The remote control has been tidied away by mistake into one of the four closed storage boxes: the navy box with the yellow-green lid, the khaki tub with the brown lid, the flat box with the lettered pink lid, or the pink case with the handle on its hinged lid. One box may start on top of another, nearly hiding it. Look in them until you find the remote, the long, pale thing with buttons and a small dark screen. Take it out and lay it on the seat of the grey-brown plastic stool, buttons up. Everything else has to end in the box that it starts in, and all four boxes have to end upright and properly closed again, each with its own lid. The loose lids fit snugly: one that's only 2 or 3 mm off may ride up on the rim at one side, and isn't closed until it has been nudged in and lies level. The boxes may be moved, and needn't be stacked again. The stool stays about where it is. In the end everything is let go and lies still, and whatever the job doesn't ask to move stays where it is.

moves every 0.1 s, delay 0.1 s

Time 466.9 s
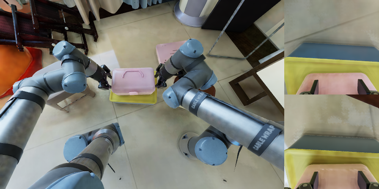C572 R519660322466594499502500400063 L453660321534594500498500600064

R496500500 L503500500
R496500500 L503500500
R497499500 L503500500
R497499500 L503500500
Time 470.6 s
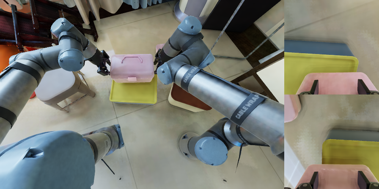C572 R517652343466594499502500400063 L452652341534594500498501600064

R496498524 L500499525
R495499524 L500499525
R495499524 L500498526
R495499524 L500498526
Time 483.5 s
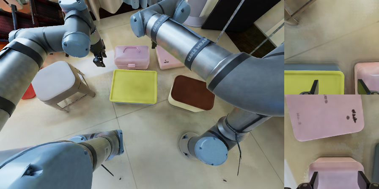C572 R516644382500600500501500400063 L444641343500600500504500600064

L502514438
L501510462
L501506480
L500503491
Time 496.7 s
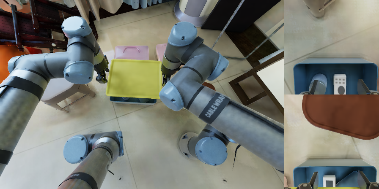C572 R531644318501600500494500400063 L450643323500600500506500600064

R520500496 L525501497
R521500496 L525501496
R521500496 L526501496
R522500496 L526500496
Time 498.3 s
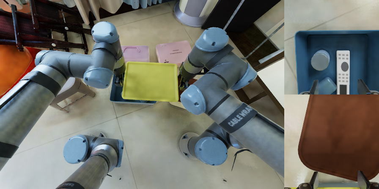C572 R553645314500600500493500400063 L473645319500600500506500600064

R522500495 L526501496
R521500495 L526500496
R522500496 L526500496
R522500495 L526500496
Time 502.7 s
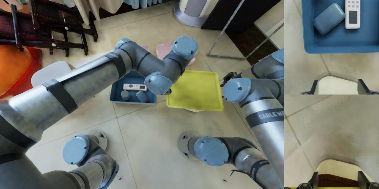C572 R613649302501600500492500400063 L532649309499600499508501600064

R507508499 L511508499
R506509499 L510508499
R505508499 L509507499
R504508499 L508506499
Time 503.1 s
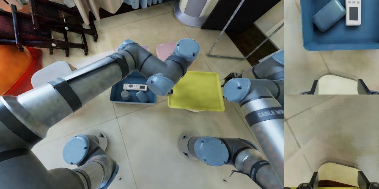C572 R614651302501600500492500400063 L534651309499600500508501600064

R503507499 L508506499
R503506499 L507505499
R501506500 L506505499
R500505500 L504505499
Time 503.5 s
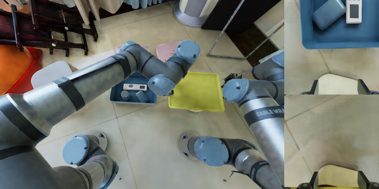C572 R616652302501600500492500400063 L535652308499600499508501600064

R500505500 L504504499
R499505500 L503504499
R499505500 L503504499
R499505500 L503504499
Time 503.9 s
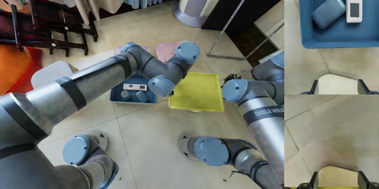C572 R616653302501600500492500400063 L535654308499600500508501600064

R499504500 L503504499
R499504500 L503504499
R498504500 L503504499
R498504500 L503504499
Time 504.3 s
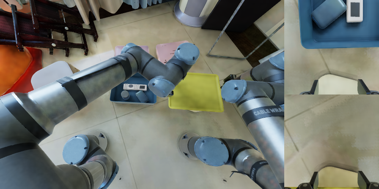C572 R616654302501600500492500400063 L535655308499600500508500600064

R498504500 L502503500
R498504500 L502503500
R498504500 L502503500
R498504500 L502503500
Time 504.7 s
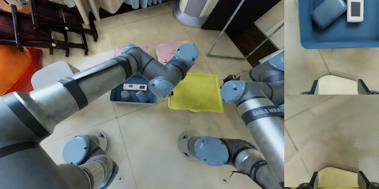C572 R616655302501600500492500400063 L535656308499600500508500600064

R498503501 L503502500
R498502501 L503501500
L503500500
L503500500
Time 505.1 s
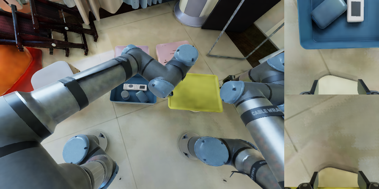C572 R616656302501600500492500400063 L535656308499600500508501600064

L502499500
L502499500
L502499500
L502499500
L503499500
L503499500
L503499500
L503499500
L503499500
R499500500 L502499500
R500500500 L501499500
R502499500 L499498500
R503499500 L497498500
R504493500 L496492500
R505486500 L496486501
R505481500 L496481500
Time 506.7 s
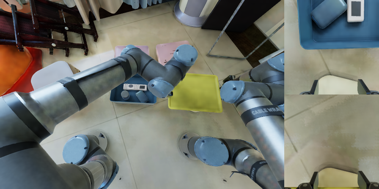C572 R616656302500600500492500400063 L535656308500600499508501600064

R503483500 L497483500
R502481500 L498480501
R501480501 L499479501
R501477501 L499477501
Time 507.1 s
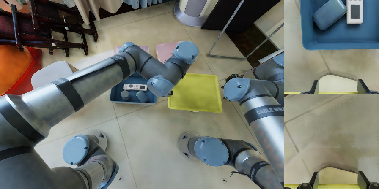C572 R617652301500600500492500400063 L534652308499600499508501600064

R501475501 L499475501
R501478501 L500478501
R501478500 L500478500
R501478500 L500477500
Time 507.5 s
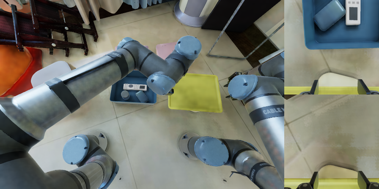C572 R617646302500600500492500400063 L534647308499600499508501600064

R500476500 L500476500
R500475500 L500474500
R500478500 L500478500
R500478501 L500478501
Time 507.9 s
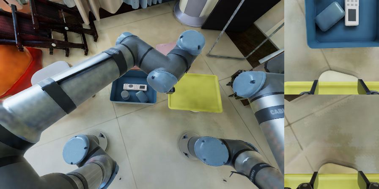C572 R617641302500600500492500400063 L534641308499600499508501600064

R500478501 L500477501
R500476501 L500476501
R500475500 L500474501
R500478500 L500478500
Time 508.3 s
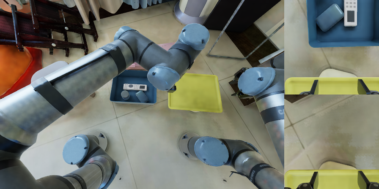C572 R617636302500600500492500400063 L534636308499600499508501600064

R500478500 L500477500
R500478500 L500477500
R500481500 L500481500
R500486500 L500486500
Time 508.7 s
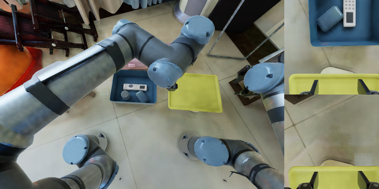C572 R617631302500600500492500400063 L534631308499600499508501600064

R500491500 L500491500
R500494501 L500494500
R500496501 L501496500
R500498501 L501497500
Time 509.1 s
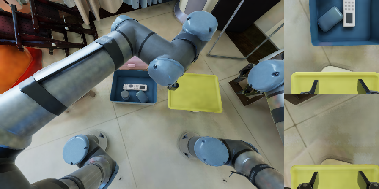C572 R617629302500600500492500400063 L534629308500600499508501600064

hold
hold
hold
hold
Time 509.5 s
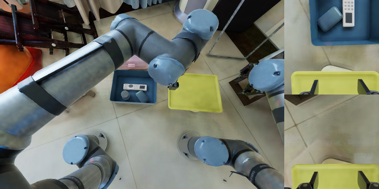C572 R617629302500600500492500400063 L534629308500600500508500600064

hold
L489508508
L462527526
L424552545
L385576556
L399566546
L383573539
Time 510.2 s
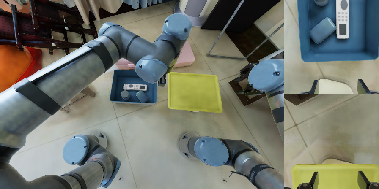C572 R617629302500600500492500400063 L516641319500600500508500600064

L414553524
L409555516500499500500
L423546509
L443535505
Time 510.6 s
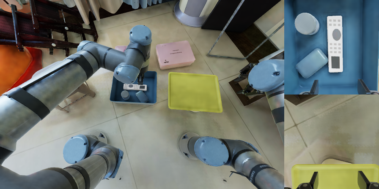C572 R617629302500600500492500400063 L496654325500600500508500600064

L463523502
L479513500
L490506500
L495503500
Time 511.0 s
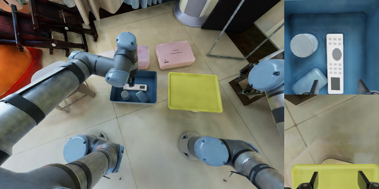C572 R617629302500600500492500400063 L485660326500600500507500600064

L498501500
hold
hold
hold
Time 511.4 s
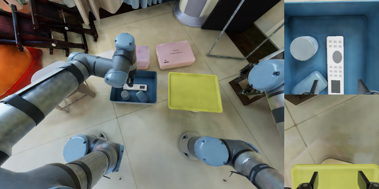C572 R617629302500600500492500400063 L484661326500600500507500600064

hold
L501505500500500500494
L501511500500499500494
L501516501500499500494
L500522500
L500524500
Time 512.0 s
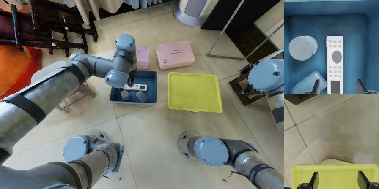C572 R617629302500600500492500400063 L484663326500600500506500600057

L500525500
L500521500
L500521499
L500521499
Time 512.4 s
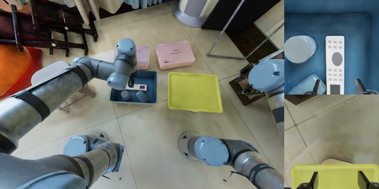C572 R617629302500600500492500400063 L484668326500600500506500600057

L500521499
L500520499
L500516499
L500515499
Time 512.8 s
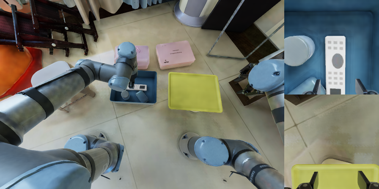C572 R617629302500600500492500400063 L484673326500600500506500600057

L500514499
L500514499
L500514500
L500513500
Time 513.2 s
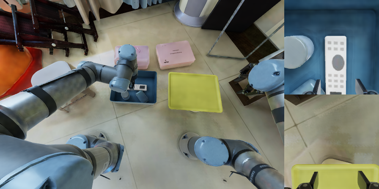C572 R617629302500600500492500400063 L484676326500600500506500600057

L500512500
L500511499
L500509499
L499508499
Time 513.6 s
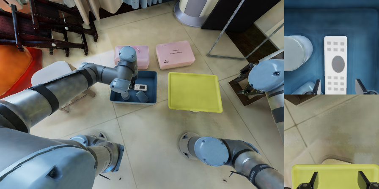C572 R617629302500600500492500400063 L484678326500600500506500600057

L499508499
L499508499
L499507499
L500507499
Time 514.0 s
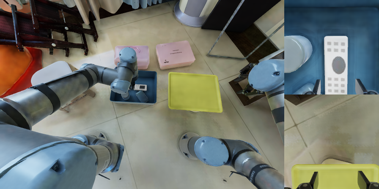C572 R617629302500600500492500400063 L484680326500600500506500600057

L500506500
L500506500
L500506500
L499506499
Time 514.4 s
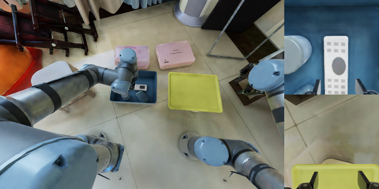C572 R617629302500600500492500400063 L484681326500600500506500600057

L499506499
L499506499
L499506499
L500506499
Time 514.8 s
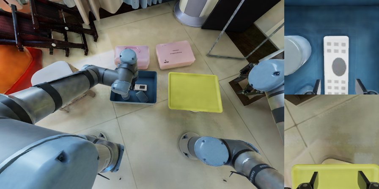C572 R617629302500600500492500400063 L484682326500600500506500600057

L500506500
L500506500
L500504500
L499503499
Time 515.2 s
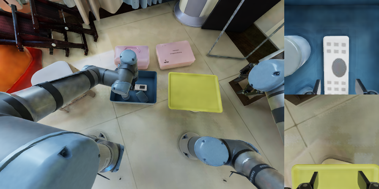C572 R617629302500600500492500400063 L484683326500600500506500600057

L499502499
L499502499
hold
hold
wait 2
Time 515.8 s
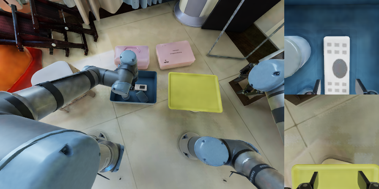C572 R617629302500600500492500400063 L484684326500600500506500600057

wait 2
L501502500
L500505499
L501509499
L500513499
L500514499
L500515500
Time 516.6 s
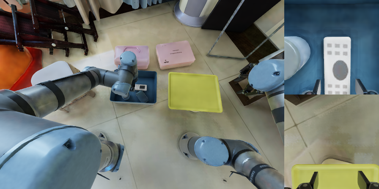C572 R617629302500600500492500400063 L484686326500600500506500600057

L501513500
L501512500
L501509500
L501506500
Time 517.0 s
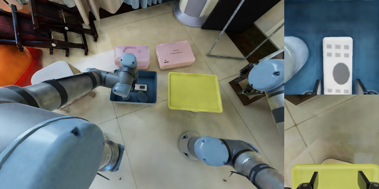C572 R617629302500600500492500400063 L484689326500600500506500600057

L500504499500500500460
L500502499500500500460
L500501499500500500460
hold
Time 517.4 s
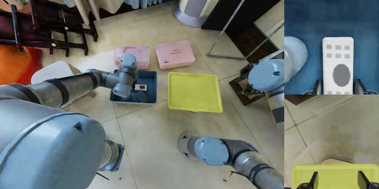C572 R617629302500600500492500400063 L484690326500600500506500600045

L501500500500500500460
L500498499500500500460
L500498499500500500460
hold
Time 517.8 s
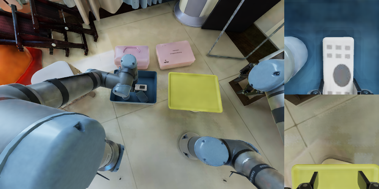C572 R617629302500600500492500400063 L484690326500600500506500600044

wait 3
L501497500
L501496501
L501491501
L500486501
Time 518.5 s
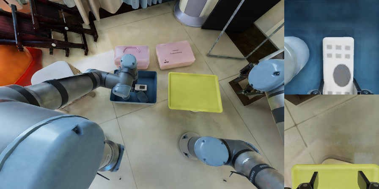C572 R617629302500600500492500400063 L484689325500600499506501600044

L500482501
L500478501
L500480501
L500479501
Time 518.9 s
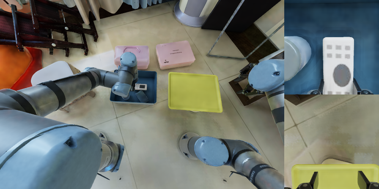C572 R617629302500600500492500400063 L484685325500600499506501600044

L500478501
L500480501
L500479501
L500478502
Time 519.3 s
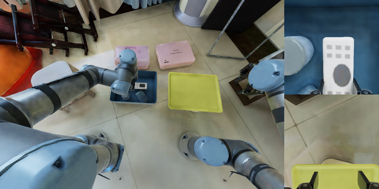C572 R617629302500600500492500400063 L484680325500600499506501600044

L500480502
L500479502
L500479501
L500481501
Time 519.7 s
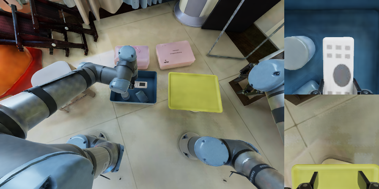C572 R617629302500600500492500400063 L484675325500600499506501600044

L500480501
L500479501
L500480501
L500479501
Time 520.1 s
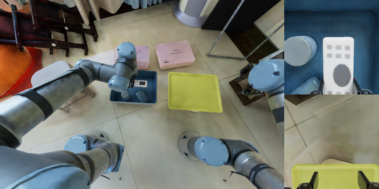C572 R617629302500600500492500400063 L484670325500600499506501600044

L500478502
L500480502
L500479502
L500478501
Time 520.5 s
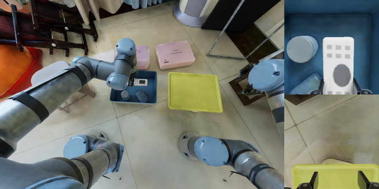C572 R617629302500600500492500400063 L484665325500600499506501600044

L500480501
L500485501
L500490501
L500495501
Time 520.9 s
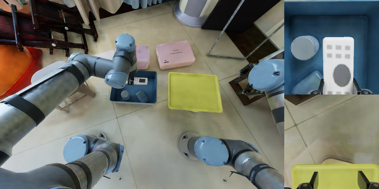C572 R617629302500600500492500400063 L484661325500600499506501600044

L500497501
L500499501
hold
hold
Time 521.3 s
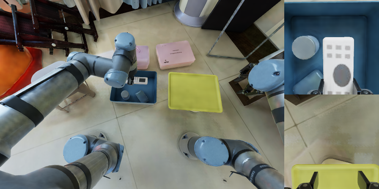C572 R617629302500600500492500400063 L484660325500600500506500600044

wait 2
L492496504500498500490
L470482510500492500490
L438462515500485500490
L405439515500476500490
L416446511500479500490
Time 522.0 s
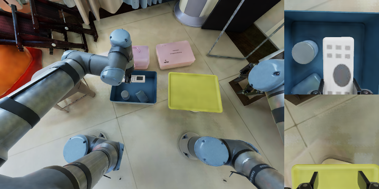C572 R617629302500600500492500400063 L477656328500600500500500600044

L399435502500474500490
L391429489500471500490
L412442488500476500490
L410439477500474500490
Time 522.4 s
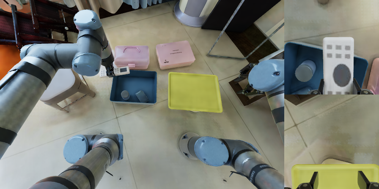C572 R617629302500600500492500400063 L450639329500600500476500597044

L420444471500476500490
L435453471500480500490
L454467477500485500490
L473479485500491500490
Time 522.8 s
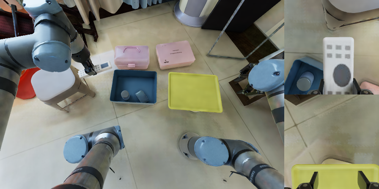C572 R617629302500600500492500400063 L432626323500600500459500591044

L486489491500495500490
L494495496
L497497498
L499499499
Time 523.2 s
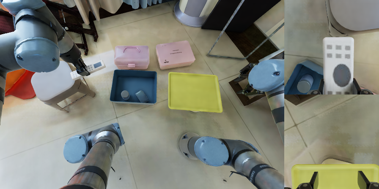C572 R617629302500600500492500400063 L429624321500600500455500589044

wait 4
L493501501500498500490
L473502505500493500490
L445504508500485500490
L413506508500477500490
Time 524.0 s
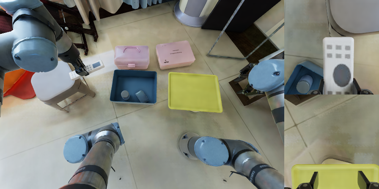C572 R617629302500600500492500400063 L425624321500600500452500588044

L386508504500469500490
L368509494500465500490
L394508492500472500490
L396508483500473500490
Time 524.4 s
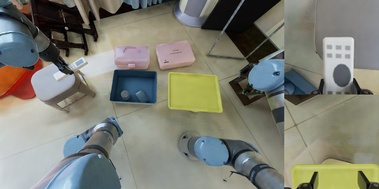C572 R617629302500600500492500400063 L399626322500600500432500573044

L407507479500475500490
L423506479500480500490
L445505484500485500490
L466503489500491500490
